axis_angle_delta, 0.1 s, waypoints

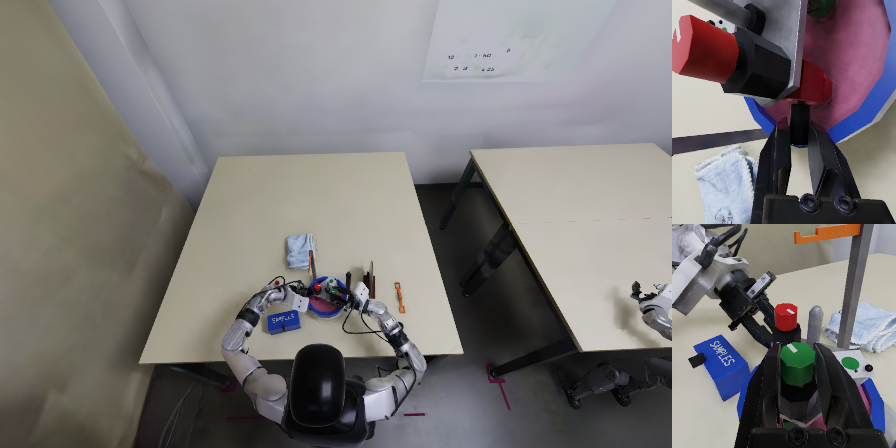R 333 -18 170, 45 89 -2, 89 -45 -5, 22. L 360 77 106, 35 -67 -65, -70 28 -66, 14. Camera -65 -41 1072, 62 1 -79, 0 -100 -2

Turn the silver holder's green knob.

right position: 0.1 -0.4 -0.1; rotation: 0.06 -0.06 1.00 9.1; gripper: 0.0
left position: -0.1 -0.1 0.0; rotation: 0.56 -0.47 -0.68 0.7; gripper: 0.0
